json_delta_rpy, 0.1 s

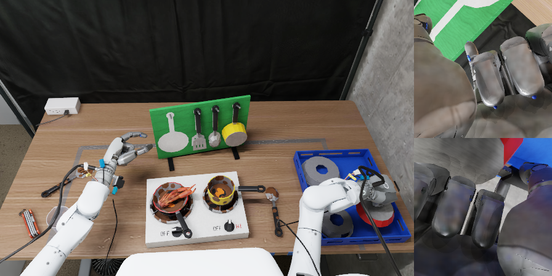R 470 -595 91, 30 -25 -92, 26 95 -18, 16, tips -59 -151 230, -56 -174 230, -30 -144 134, -9 -147 130, 10 -154 122. L 619 181 191, 36 -90 -26, 90 41 -16, 48, tips -65 141 226, -65 200 226, -30 153 127, -9 155 124, 10 161 115. Camera -88 3 1013, 66 -3 -75, -4 -100 0

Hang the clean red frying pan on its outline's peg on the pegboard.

{"right": {"position": {"x": 5.4, "y": 22.6, "z": 9.9}, "rotation": {"roll": -2.4, "pitch": -1.0, "yaw": 3.4}, "grip": 0.00}, "left": {"position": {"x": -7.2, "y": -3.8, "z": 7.3}, "rotation": {"roll": 5.2, "pitch": -2.0, "yaw": -0.2}, "grip": 0.49}}
